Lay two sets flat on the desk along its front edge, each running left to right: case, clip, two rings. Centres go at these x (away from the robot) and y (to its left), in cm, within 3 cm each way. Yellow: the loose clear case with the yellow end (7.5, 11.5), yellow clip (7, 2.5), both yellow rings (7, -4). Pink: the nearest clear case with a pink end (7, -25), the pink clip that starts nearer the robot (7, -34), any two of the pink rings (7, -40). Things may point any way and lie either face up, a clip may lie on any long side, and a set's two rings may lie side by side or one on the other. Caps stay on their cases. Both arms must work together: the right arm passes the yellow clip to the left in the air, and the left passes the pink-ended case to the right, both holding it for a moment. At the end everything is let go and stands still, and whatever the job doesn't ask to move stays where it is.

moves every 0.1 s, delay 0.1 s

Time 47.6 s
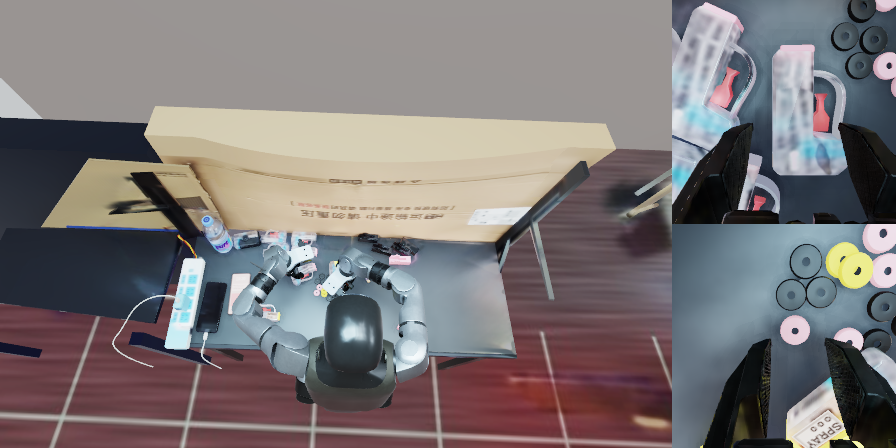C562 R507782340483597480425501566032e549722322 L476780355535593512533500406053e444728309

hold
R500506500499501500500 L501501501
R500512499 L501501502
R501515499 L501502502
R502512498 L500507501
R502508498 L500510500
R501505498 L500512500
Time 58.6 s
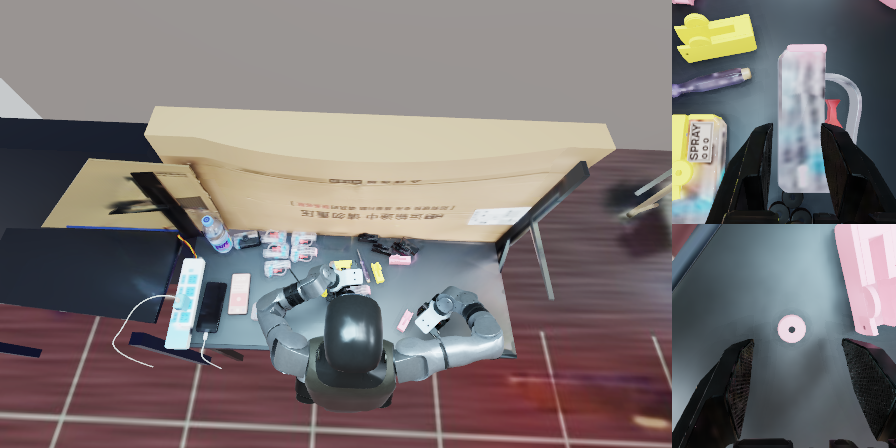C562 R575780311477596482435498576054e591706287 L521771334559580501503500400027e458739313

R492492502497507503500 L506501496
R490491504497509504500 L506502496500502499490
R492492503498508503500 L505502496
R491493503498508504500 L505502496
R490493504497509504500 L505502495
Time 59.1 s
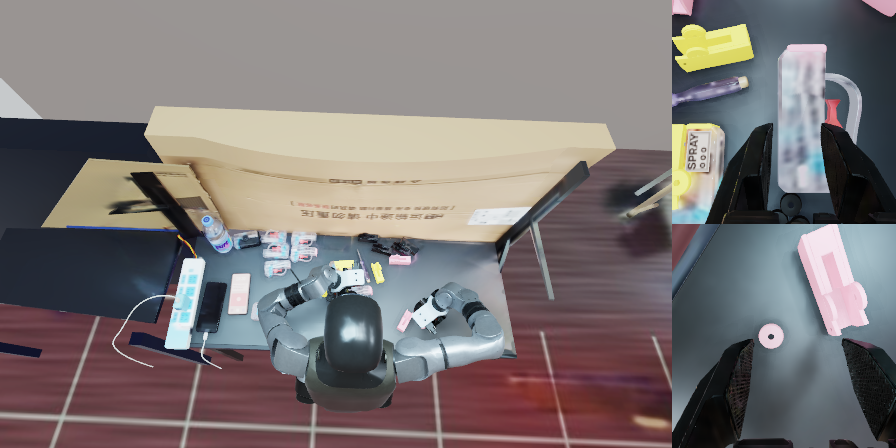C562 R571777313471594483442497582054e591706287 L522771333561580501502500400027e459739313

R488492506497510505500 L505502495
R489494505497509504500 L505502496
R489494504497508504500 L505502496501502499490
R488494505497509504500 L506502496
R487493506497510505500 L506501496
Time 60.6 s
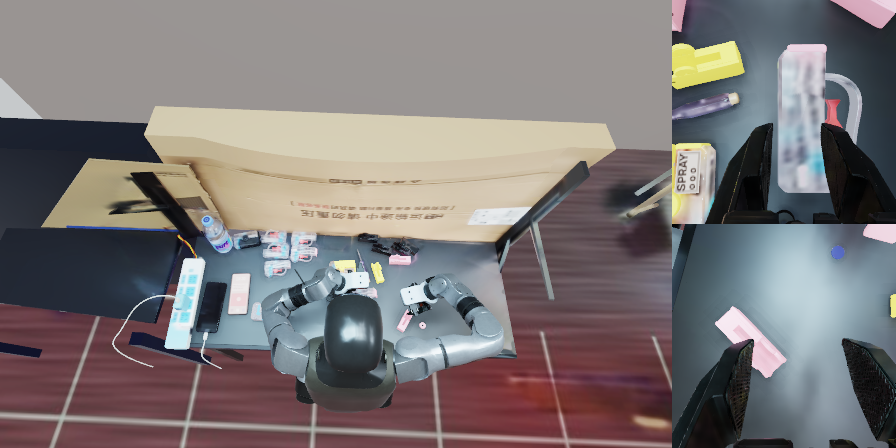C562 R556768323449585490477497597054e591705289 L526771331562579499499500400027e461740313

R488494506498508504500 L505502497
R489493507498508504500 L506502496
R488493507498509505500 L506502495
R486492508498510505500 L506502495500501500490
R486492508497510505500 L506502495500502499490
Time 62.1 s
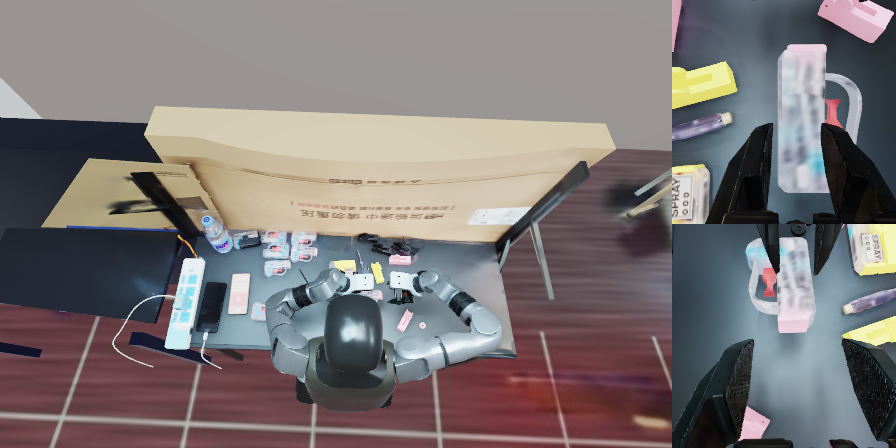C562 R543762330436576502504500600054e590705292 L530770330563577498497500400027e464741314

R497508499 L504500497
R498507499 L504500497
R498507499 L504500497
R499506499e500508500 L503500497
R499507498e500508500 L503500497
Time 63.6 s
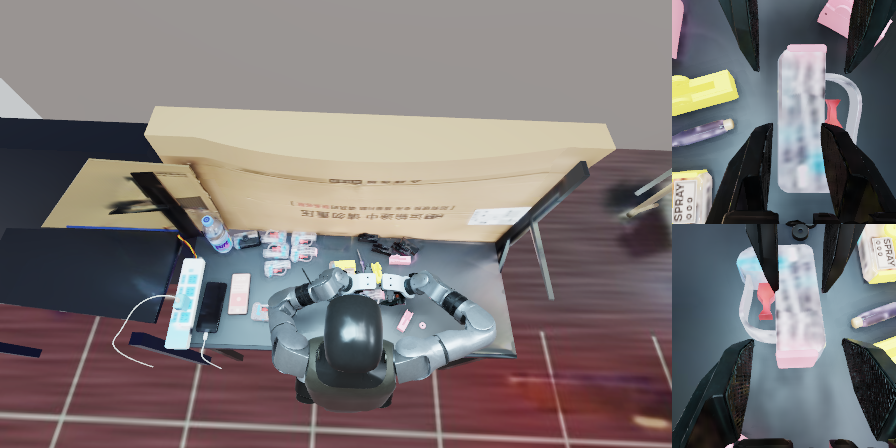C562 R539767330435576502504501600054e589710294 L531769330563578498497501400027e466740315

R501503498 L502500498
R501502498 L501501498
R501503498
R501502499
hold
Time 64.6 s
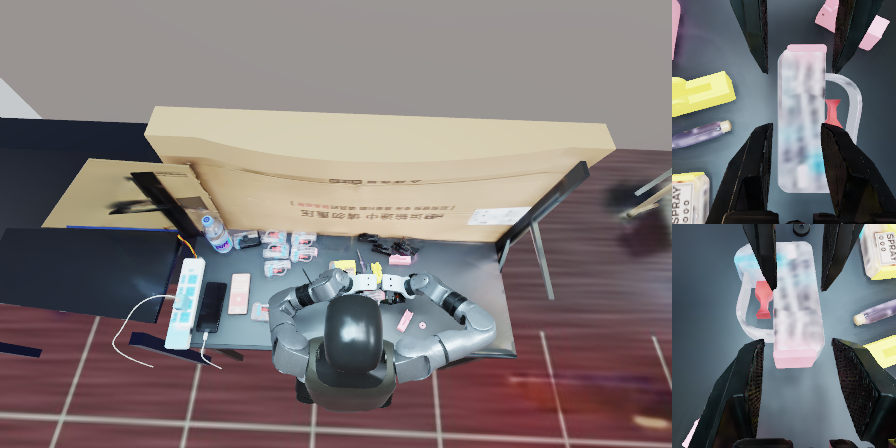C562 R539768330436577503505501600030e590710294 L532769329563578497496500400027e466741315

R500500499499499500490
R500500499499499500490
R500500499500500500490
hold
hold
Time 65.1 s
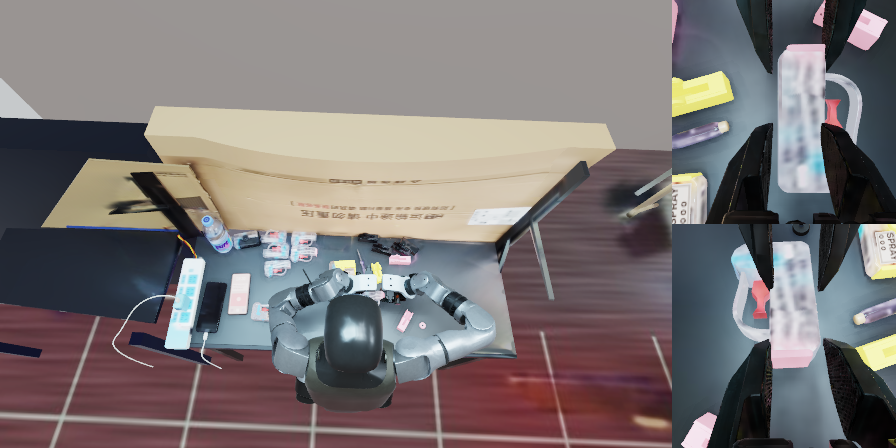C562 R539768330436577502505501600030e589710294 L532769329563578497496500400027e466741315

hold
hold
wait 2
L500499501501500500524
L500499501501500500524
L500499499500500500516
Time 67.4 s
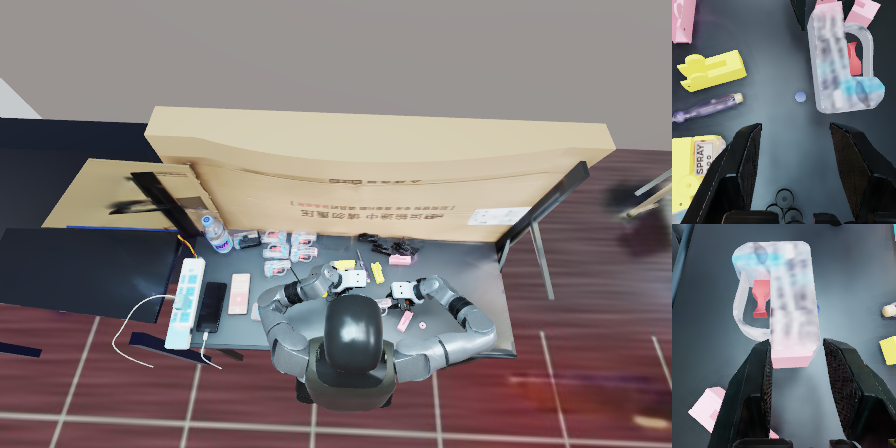C562 R545772324430570491488501599030e590714292 L522763330561580498495501400042e459736315

R501512488500492505490 L489506501500501503500
R501512489500492505490 L490508500500502503500
R501513492500495504490 L490509500499502503500
R501515495500497502490 L489510501499501503500
R501515497 L490510501499500503500
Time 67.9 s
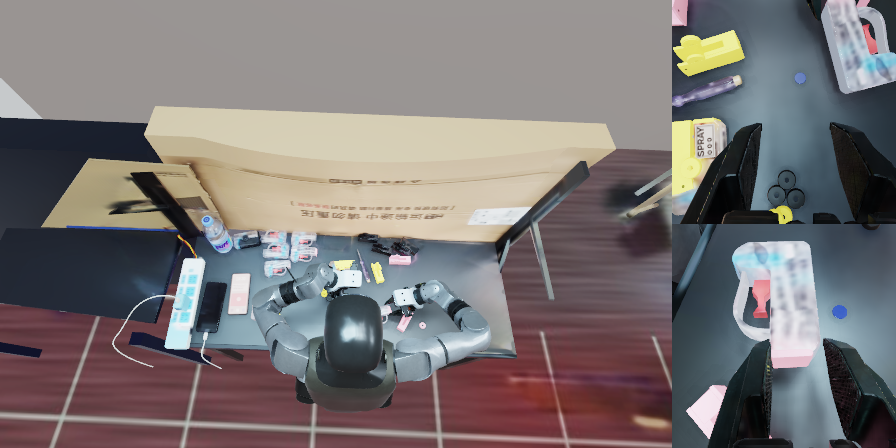C562 R545777320426566484479499598030e589719293 L518765331558582498493502400042e455734314

R501512498 L489511501499500504500
R501509499 L487511502499500504500
R501506499499500500520 L486512503499500504500
R500504498499500500520 L486511502499501504500
R500502498499500500513 L487511502499501504500
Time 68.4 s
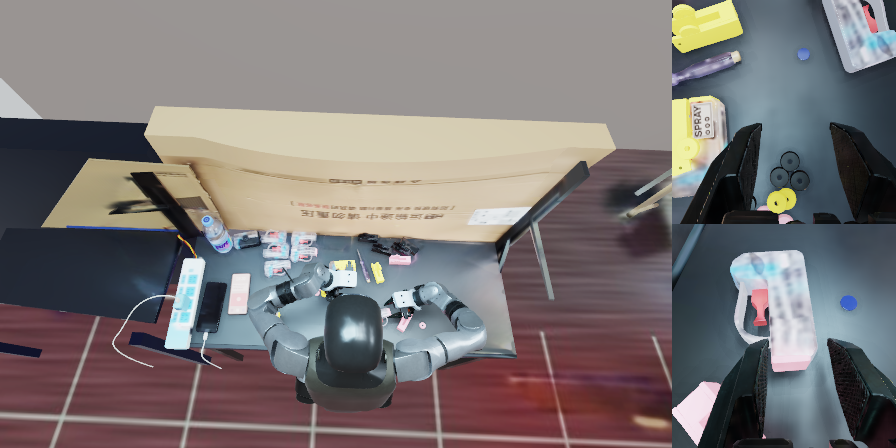C562 R545781320426566484478499598047e588721294 L513769332554584497492502400042e452733313

R500502497 L487511502499500504500
R499496500499503500500 L489510501499500503500
R499490502499506500500 L491508501
R498486504498508500500 L492507501499500503500
R497487505499507500500 L493506501
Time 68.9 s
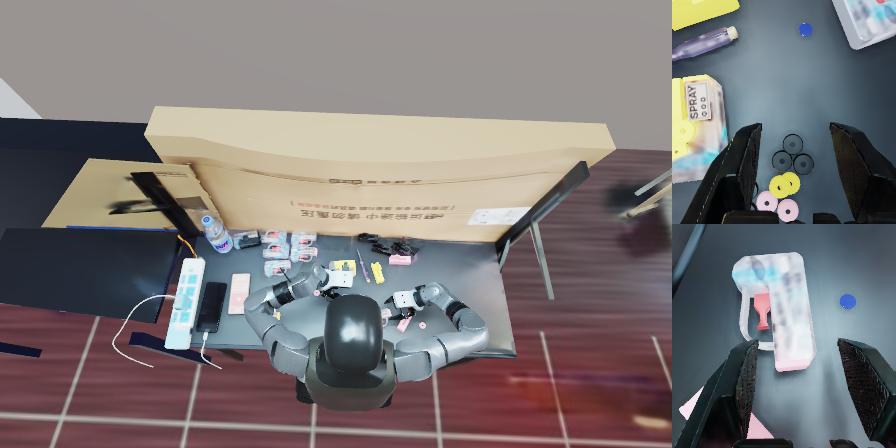C562 R545778320426566486482500598048e589720293 L510771333551586496490501400042e450733312

R496491510499512500500 L491507501
R496494514499517500500 L490507502500500503500
R496496518499521499500 L489508502500500503500
R496497518499523499500 L489509501500500503500
R496498517498523499500 L490508502500500503500
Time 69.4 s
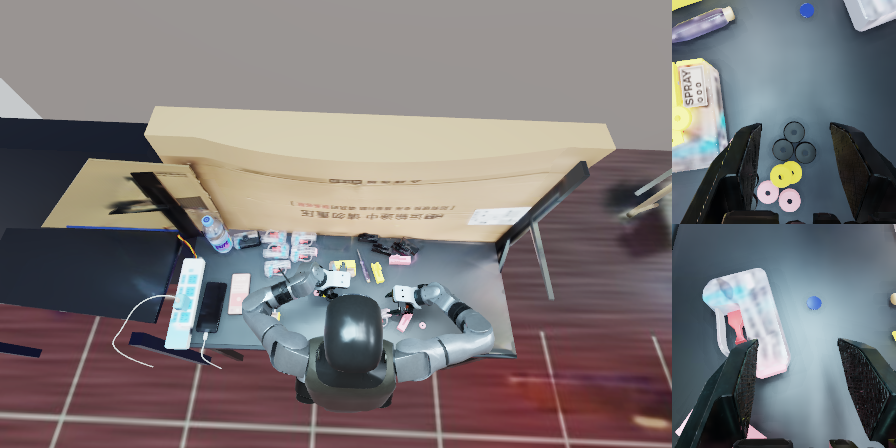C562 R544776326427568504506501600048e590716291 L507774334548588496489502401042e449732311

R496498517498523499500e502499493 L490508501499500503500
R497499517498523499500e502500494 L490508501499500503500
R498498518499523498500 L490507502
R498496520500522498486 L491507501499500503500
R498498517499522499486 L490507501499499503500
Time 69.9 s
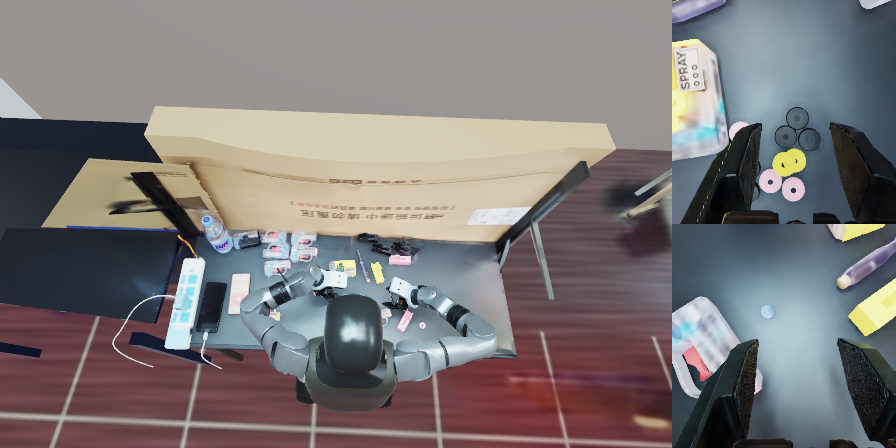C562 R544776333434570526539502592042e591715289 L504776334545589496488502401042e448732311

R498498517499522499492 L491507501499499503500
R498498516499522499500 L491506502
R497499515498521499500 L491507501499500503500
R496499514498519499500 L491507500
R497499513498518499500 L492506500
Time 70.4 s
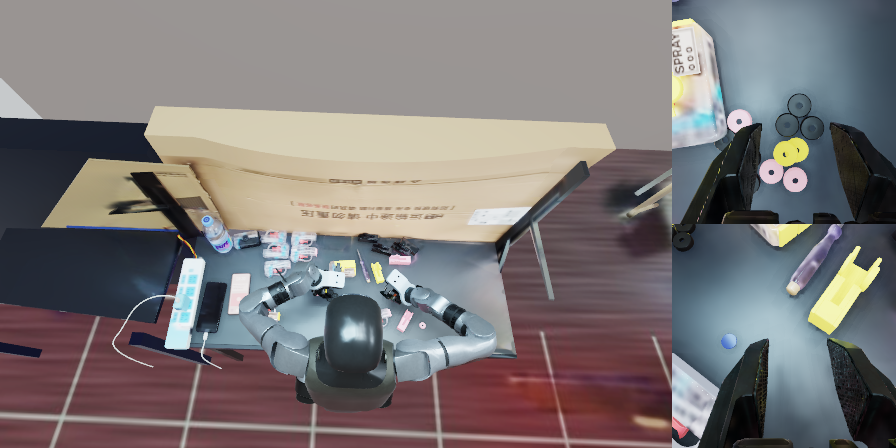C562 R543776340447572545566502575035e591716290 L501778334543590495488501401042e448731310

R498498512499516499500 L492505501500500502500
R498498507499511499500 L493505501
R498498507500509499500 L493505500
R497498507500510499500 L493505500
R497498506500508500500 L494504500
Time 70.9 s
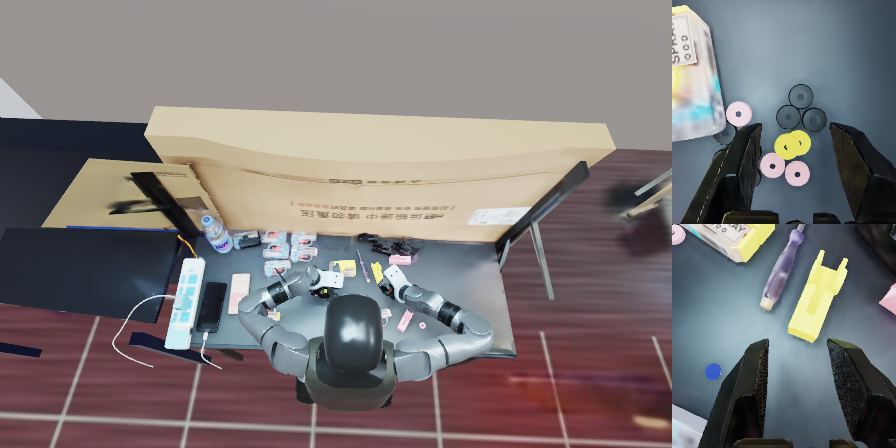C562 R543776344459574554580501561035e590718292 L500779335542591496487501401042e447731310

R497498506499508500500e498509501 L494504500499499502500
R498498507500508500500e497509502 L494505500
R498497508500509500500 L493505500
R500497508500509499500 L493504501500499502500
R498498506500508499500 L493504501
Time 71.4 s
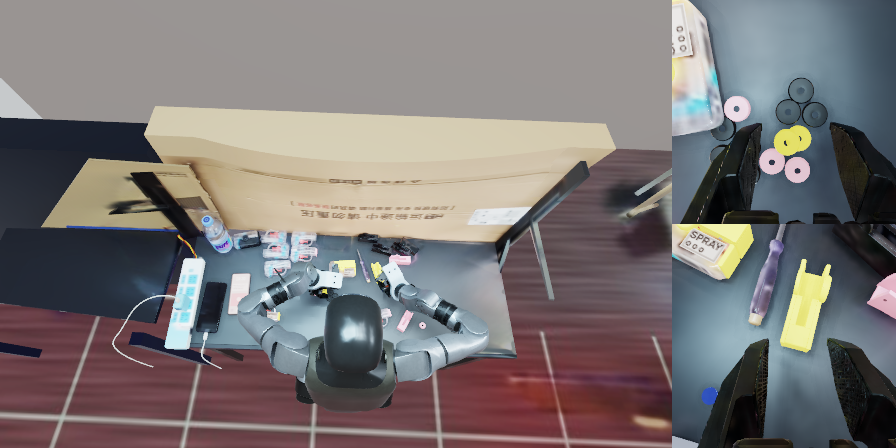C562 R543776347466574558587501550035e589721293 L499780335541591496487501401042e447731310

R498498504500505500500 L494504500
R498498505500505500500 L494504500
R498497506500506500500 L494504500499499502500
R498497507500507499500 L493505500
R499498506500507499500 L493505500
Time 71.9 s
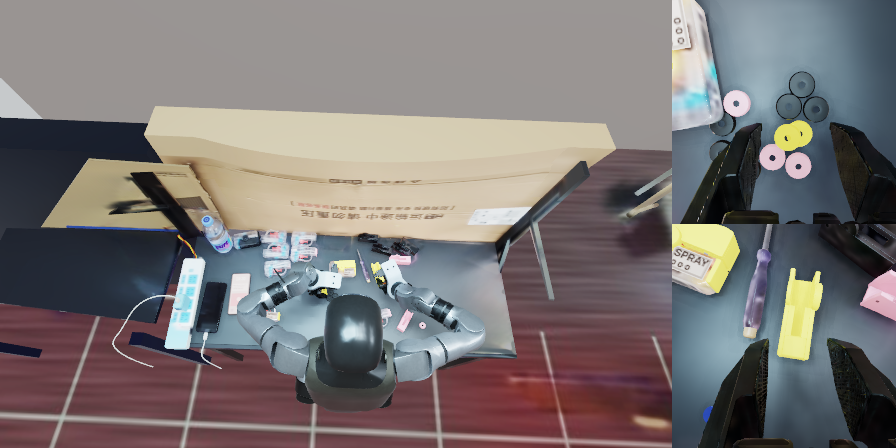C562 R543776349473575560591500541035e587723295 L498781335540592496486501401042e447731309

R499498505500506500500 L494503501
R499498505500506500500 L494504500499499502500
R498497507501507500500 L493505500
R497497508501508500500 L493505500
R498496506501506500500 L494504500499499502500
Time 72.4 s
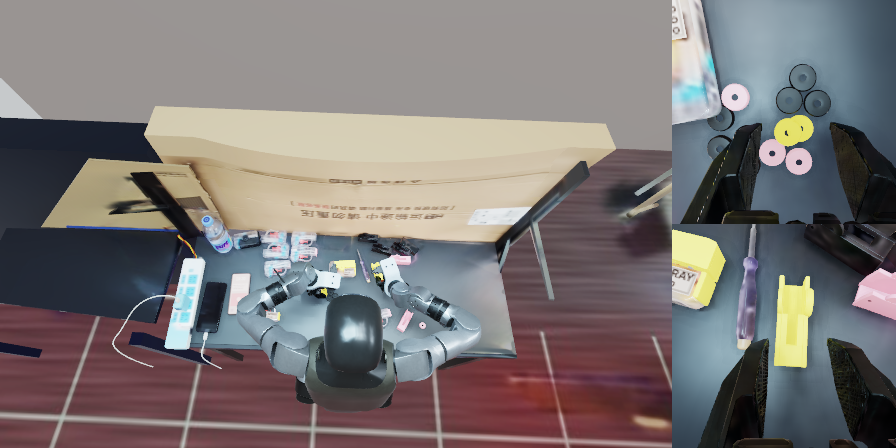C562 R542776351480576562595499531035e586725296 L497781336539592496486501401042e446731309

R499496504501503500500 L494504500
R499496503 L495503500
R498497502 L496502500
R498497502 L497502500
R497496502 L497501500
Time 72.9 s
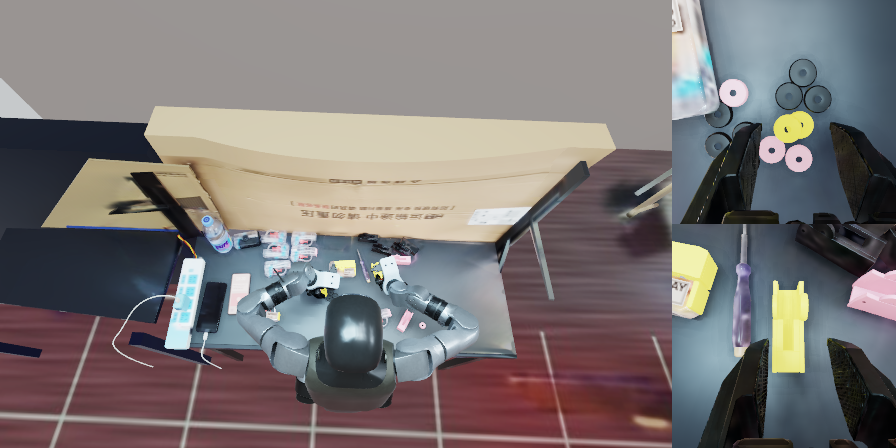C562 R543776351482576563596499528035e585725297 L496782336538592495486501401042e446731309

R498497501 L497501500
R498498501 L498501500
hold
hold
hold
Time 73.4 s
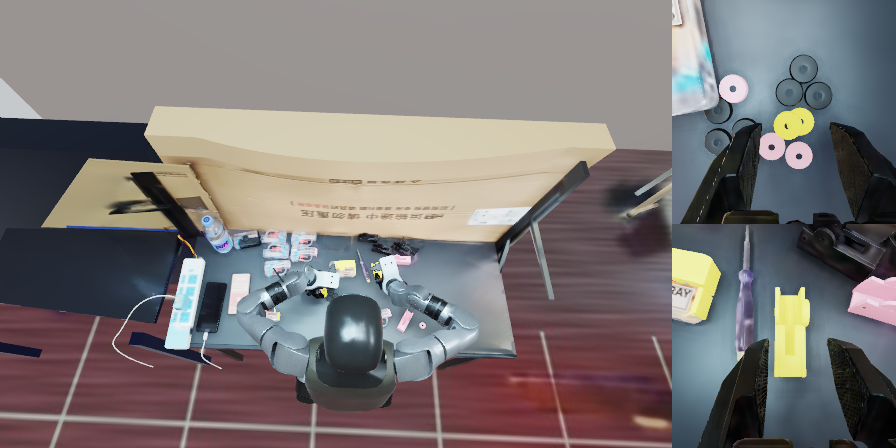C562 R542775352482575564596499528035e585726298 L495782336537593495487500401042e446731309

hold
R498506501 L499501499500507500500
R496511502499501500500 L498502498500513500500
R497512502 L498501499501514500500
R501508501 L500506500501508500500
R503504501 L500511500500503500500
R503503500 L501515501
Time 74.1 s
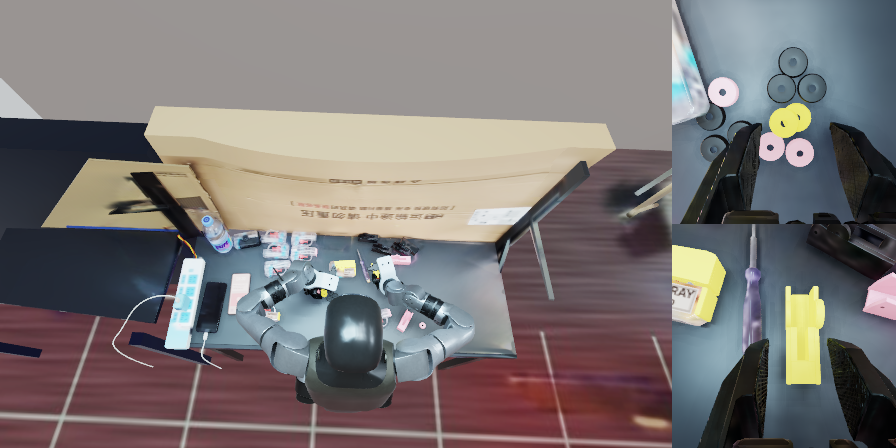C562 R540778352481576563596500528035e583728298 L494784335536593490474500403042e446731309

R502502500 L501511500
R502507500 L502506500
R502512499 L502502500
R502514500 L502502500
R501513500 L502502500
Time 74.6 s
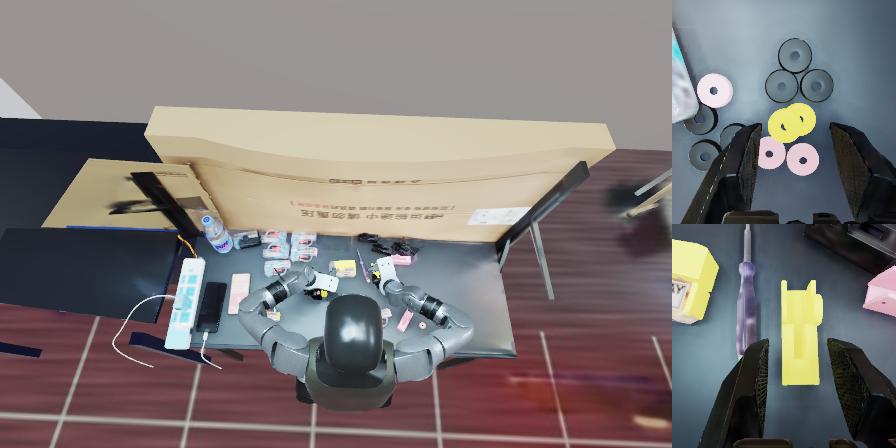C562 R541781352482576563596500527035e583729298 L494787335536593490474500403042e447732309

R501511500 L502502499
R501508500 L502502499
R501506500 L502502499
R501504499 L502502499
R501503499 L501502499
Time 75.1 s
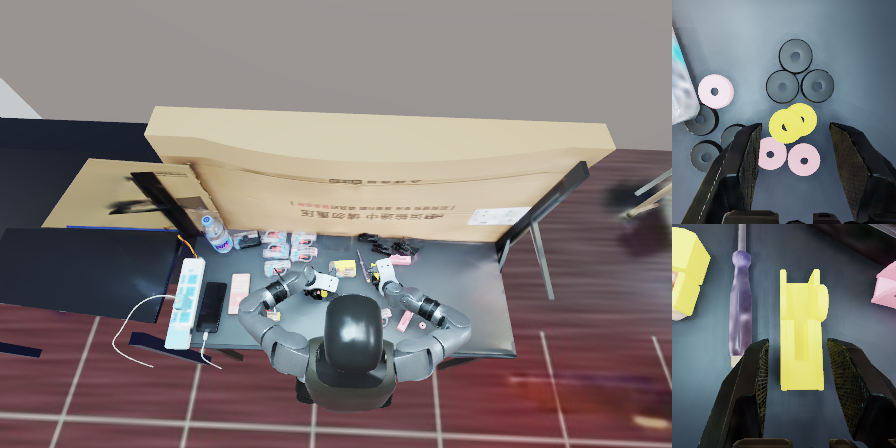C562 R541784353483576563596499527035e582731298 L494787335536593490474500403042e447732309

R501502499500500499478 L501502499500500500474
R501502499500500499478 L502502499500500499474
R501502499500500499488 L501502497499501500486
R500502499500500500490 L501502497
R500501499500500500490 L501502497
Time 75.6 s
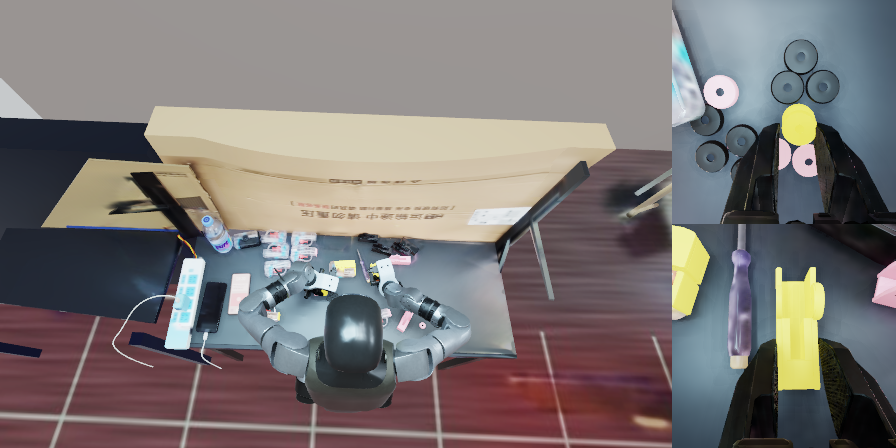C562 R541784353483575564596499527023e582730298 L495787336536593492474501403019e447732309

R500501498500500500490 L500502497
R500486498 L501487497499500500507
R500471499 L501472497
R498474499 L502474499
R497485501e502498499 L504483502
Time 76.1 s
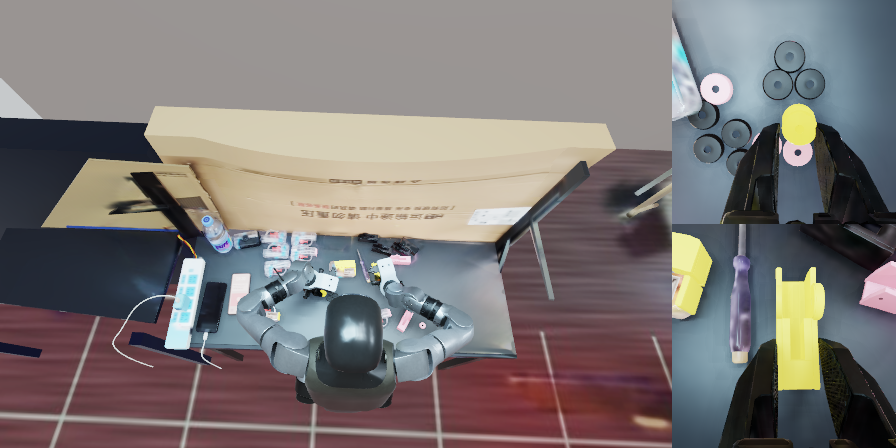C562 R541778352483575564596498528023e583729298 L494782335535593490474500403019e446730310

R498495501e500503498 L503493501
R500495503 L502495502
R500495503 L502495503
R500496503 L502496503
R499496502 L501496503
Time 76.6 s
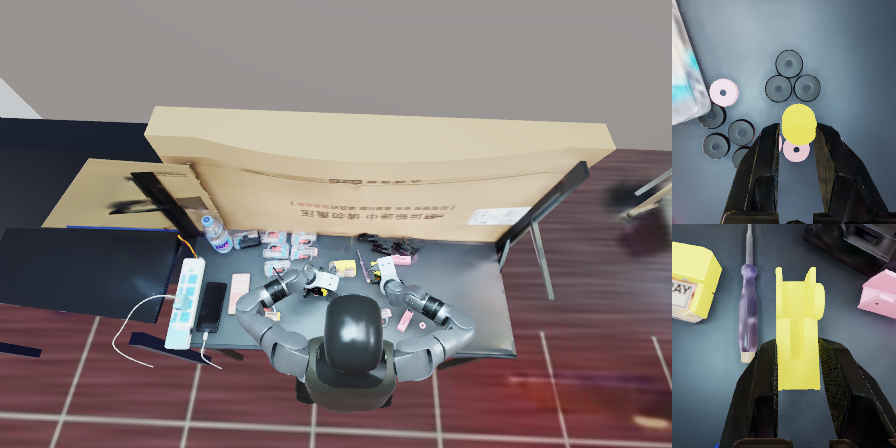C562 R541777352483576563596499528023e584728298 L494781335535593490474500403019e446729310

R500497502 L501498502
R500498501
hold
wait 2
R497495498500497500490 L499500496
R494490497500495500490 L497500492
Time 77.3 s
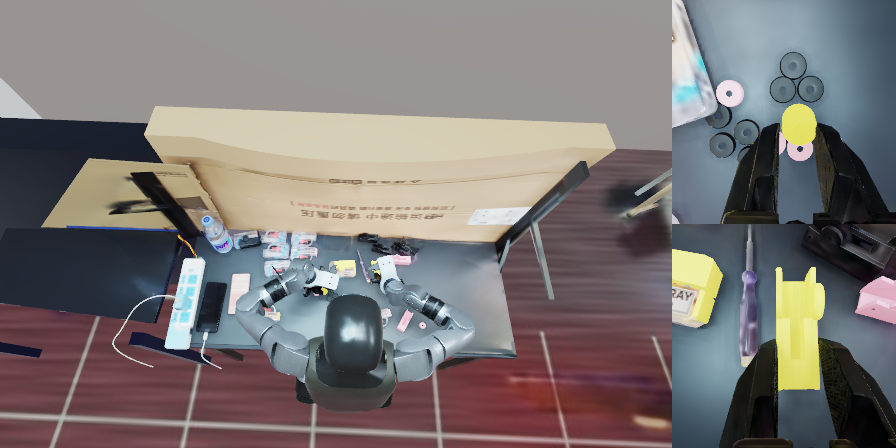C562 R541776352483575564596498528023e584728298 L495780335536593491474500404019e445729309

R492487496499493500490 L496501488
R490487494499492500490 L496501487500501500500
R491488494499493500490 L496501488
R488493493499492501490 L495501487
R486497492499490501490 L495502485
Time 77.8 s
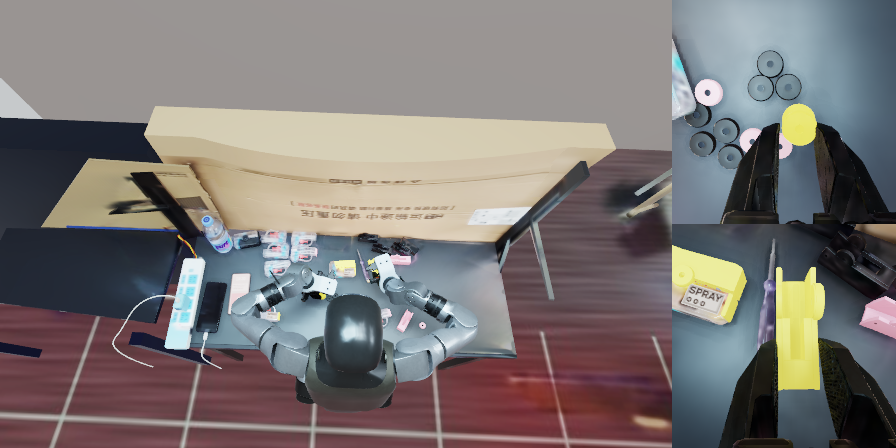C562 R537770351476575562592498538023e584725299 L493780330536593490472501404019e443728307

R486499492500488500490 L494502483499501500500
R488500493500490499490 L496501486
R489502493500490499490e498505501 L495502486
R488502492500489500490e497506501 L495503484
R486501493500488500490 L494504482500501500500
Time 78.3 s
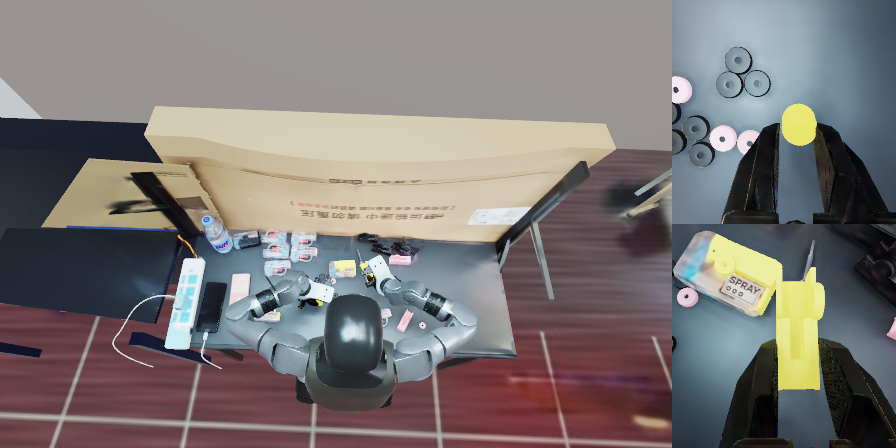C562 R531770348466575556585500553023e584724300 L490781324536593490472500404019e440727303

R489500495501490499490 L496502485
R487501494500489500490 L496502485
R487502492500489500490 L496503484
R485502491500488500490 L495504482499501500500
R488502492500490499490 L496503485
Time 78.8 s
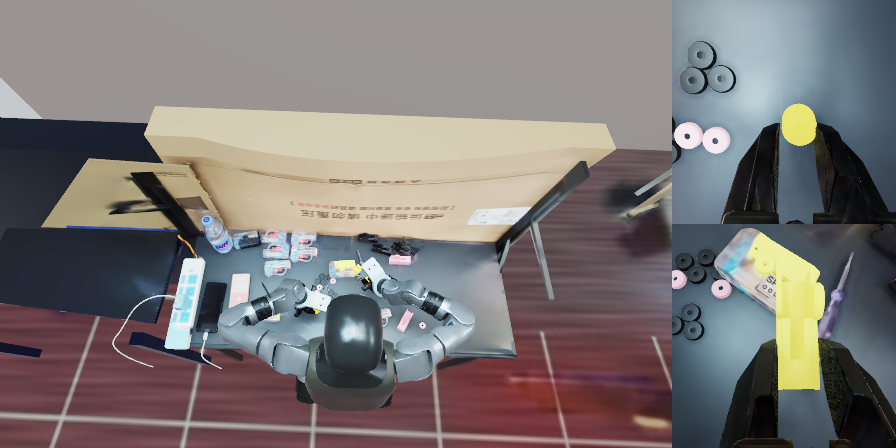C562 R526770346457575551576499565023e583725302 L488781318536593490471501404019e437726299

R487503492499489499490 L497507490
R486503491499487499490 L499512493
R484503491500486499490 L498516495
R491503494500491499490 L497513495
R490503494500492500490 L497510496
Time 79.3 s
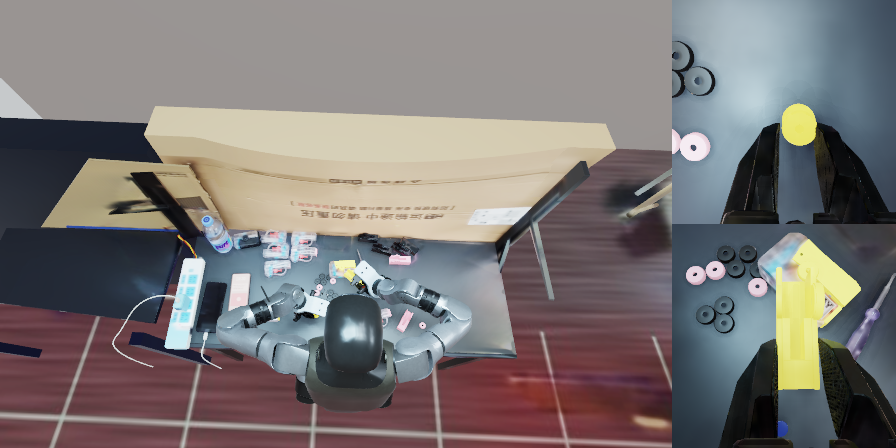C562 R520769343449575543563498578023e581725304 L487784317537593490470502405019e436726297

R489503493499490500490 L498508495
R487503493500489499490 L498508495
R487503492500488499490 L498507495498501501514
R486503491499488499490 L498506496499501501513
R489503493500490499490 L498505495499500501507
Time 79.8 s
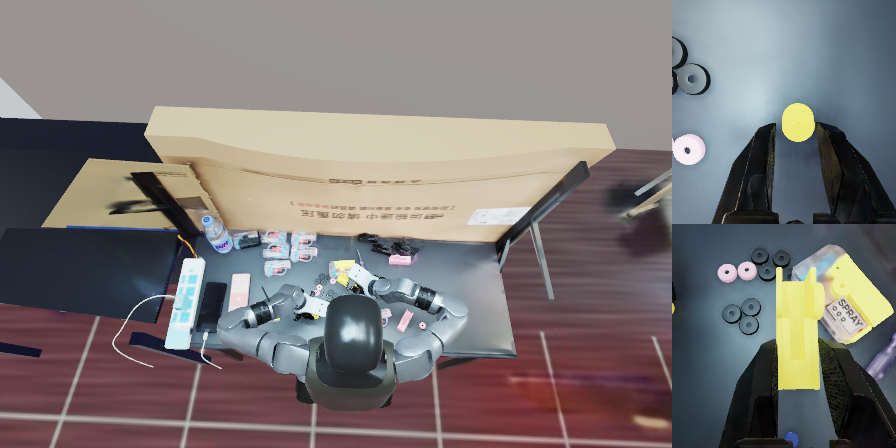C562 R514769340443575534549499587023e579725307 L487786317537593490470502405030e436727297

R489503493500490499490 L498504495
R488503492500489499490 L498504495
R491503494499491499490 L498503495
R495503496499494499490 L498497498498499499517
R496503497500496500490e497505501 L498490501498498498517
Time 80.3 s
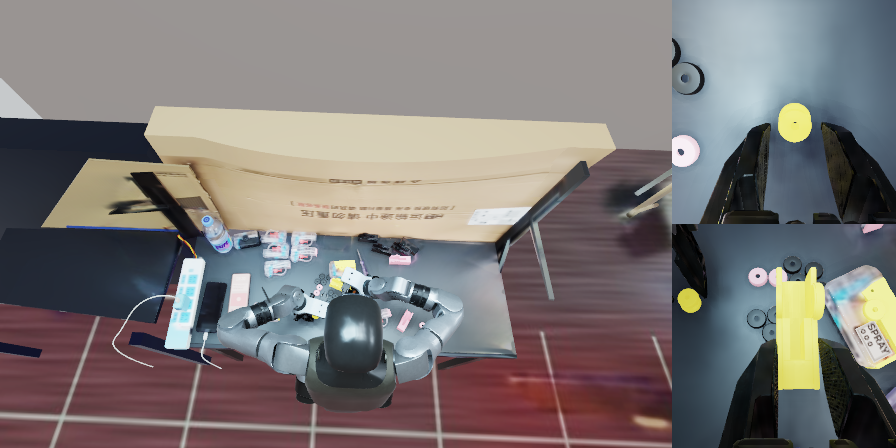C562 R510770337439575526537499593023e577724309 L487786316536593490470501405039e436727297

R494502497500496500490e496505501 L499485504498498496509
R495501498500496500490 L500483504499498495500
R495500499500496500490 L501482506499497495500
R495501499500496500490 L500483505499497496500e497496495
R493501497500495500490 L501484506498496494500e498497495
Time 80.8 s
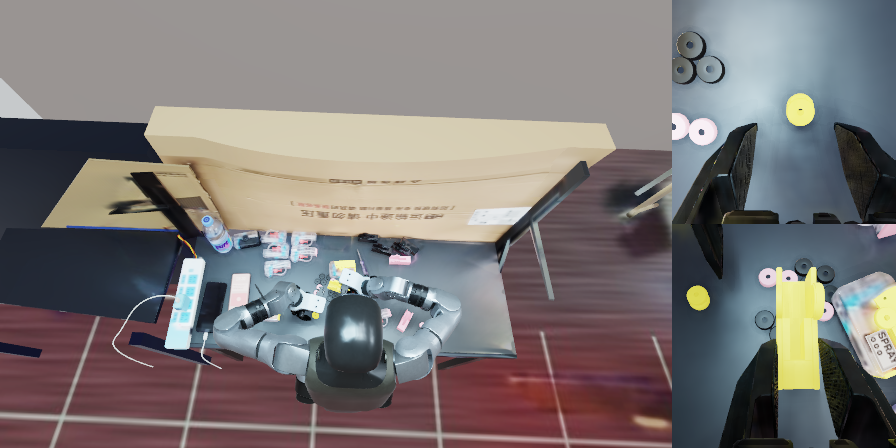C562 R508770336437575522532499595023e575725310 L486780318541591489474501403048e435723295

R492501496500493500490 L499484510499495493500
R491501496500493500490 L499485512499495493500
R491502496500493500490 L498486511499494492500
R491502495500493500490 L498486511498494492500
R491502495500492500490 L497485512498493492500
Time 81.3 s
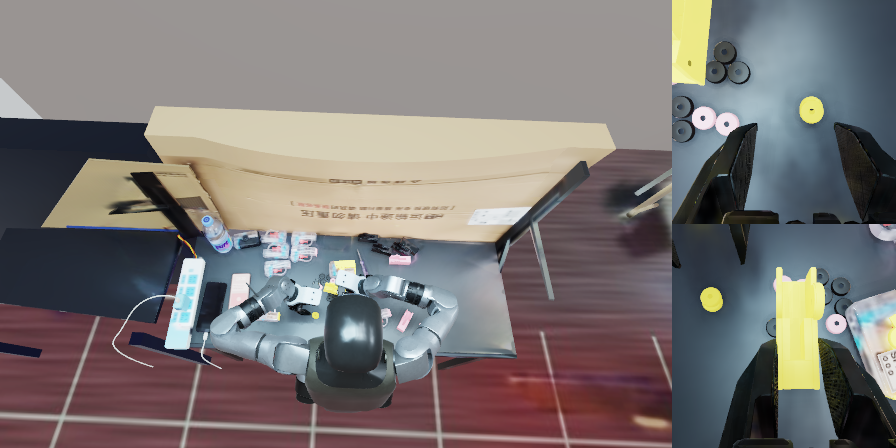C562 R505770335436575516522499597023e573725312 L486774322550586491481501402048e434722294

R490502495500492500490 L498485513498494492500
R492502496500494500490 L497488511499495493500
R492503496500494500490 L498488511499494493500
R492503496501493500490 L497486511499494492500
R491504496501493500490 L497485512499493492500
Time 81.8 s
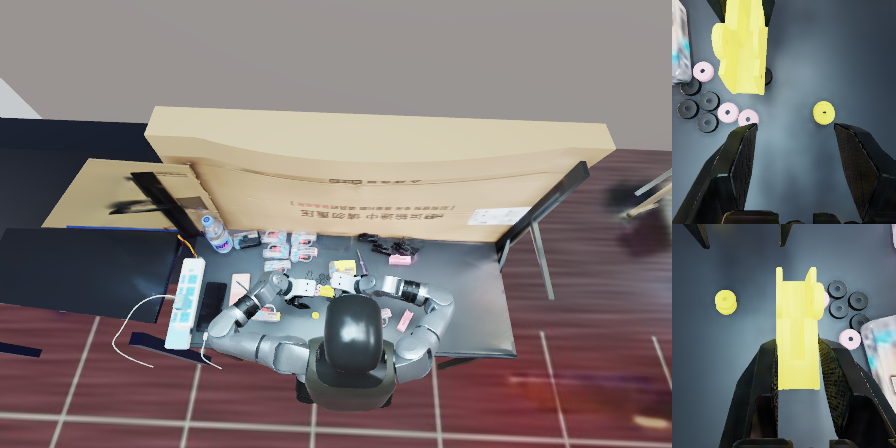C562 R501770333434575509512499599023e571725313 L485770326559580493489500401048e433721293

R492504496500493500490 L497485512499494492500
R492504496500494500490 L498486512499494493500
R494503498500495500490 L498489510499495495500
R495501499 L501495506500497497500
R496499500 L504500504
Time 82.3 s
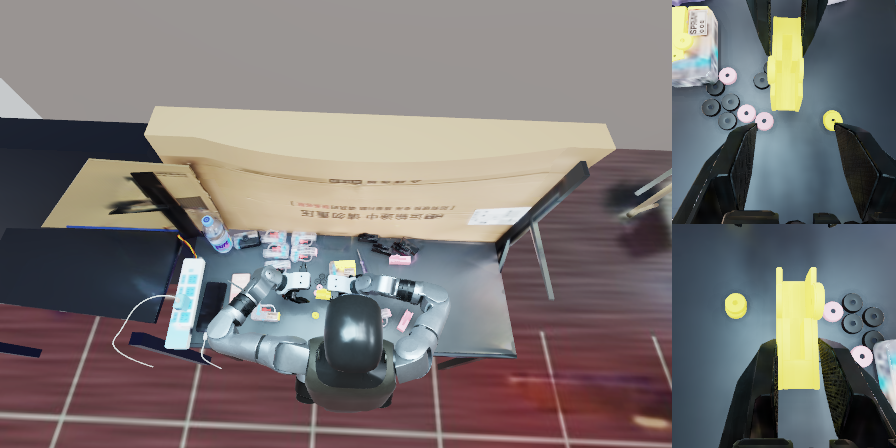C562 R499772332434575504505499600023e569725315 L484766329566575495495498400048e433720293

R496499499 L506503504
R497499499 L505504503
R497498500 L504505502
R497498500 L504504502
R497498500 L504503502
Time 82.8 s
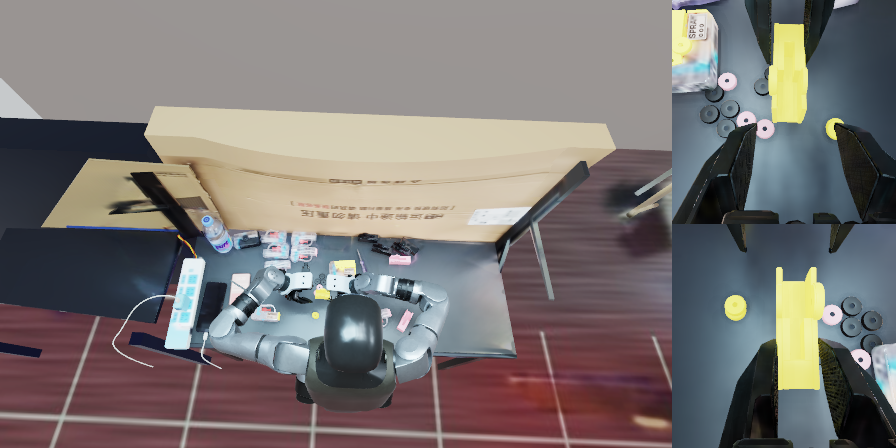C562 R498771332434575504504498600023e568725315 L487768329567574495495498400048e434722294

R496498499 L503503502
R496498499 L503502502
R497498500 L503502502
R497497500 L503502502
R496497500 L504502502
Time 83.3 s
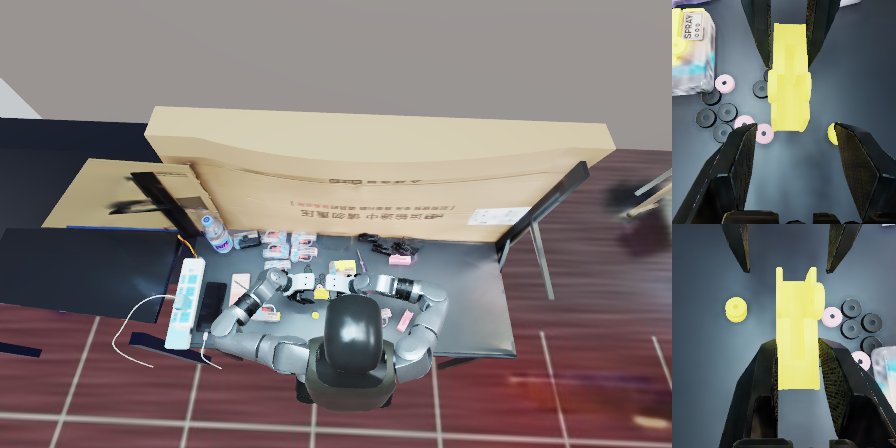C562 R498771332434575503503498600023e568725316 L488770329566575495495498400048e434724294

R497498500 L504503502
R497498500 L504503502
R498498500 L504503502
R497498500 L503503502
R497498500 L503502502
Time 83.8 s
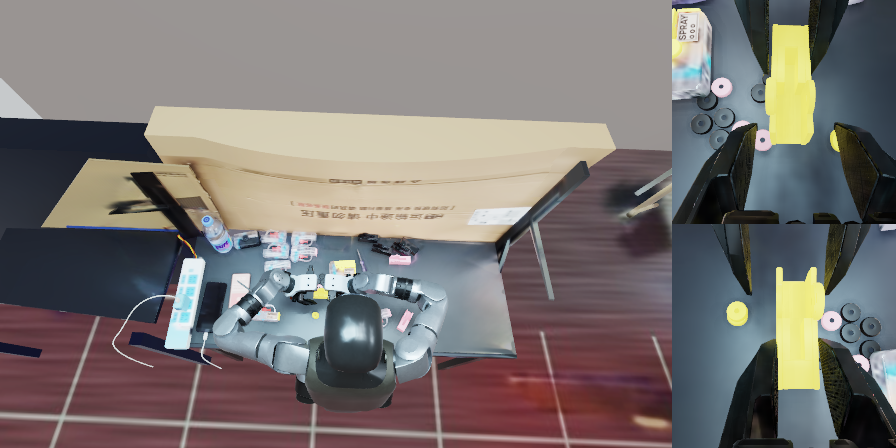C562 R497770332434575503504498600023e567724316 L490772329566575495495498400048e435725295

R498499500 L502500502
L501499502
L500499502
L500499502
L500499502
L501499502
L500499502
hold
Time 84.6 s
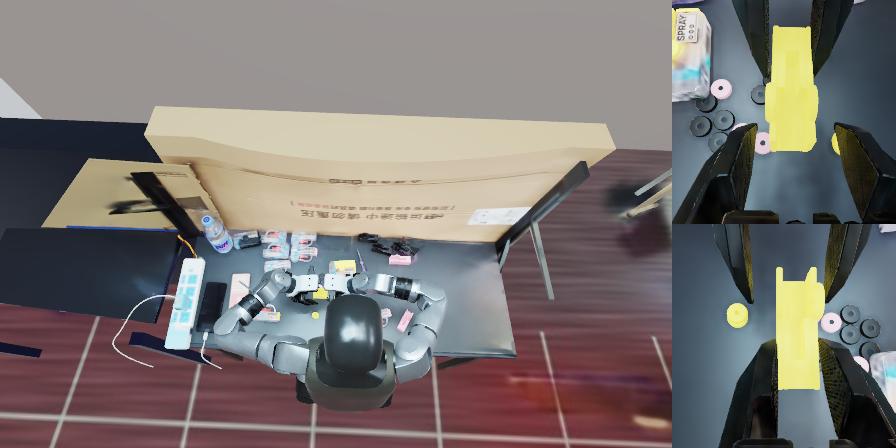C562 R497770332434575503504499600023e567724316 L491772329567575496496498400048e435726295

hold
hold
hold
L500499500500500500465
L500500500500500500465
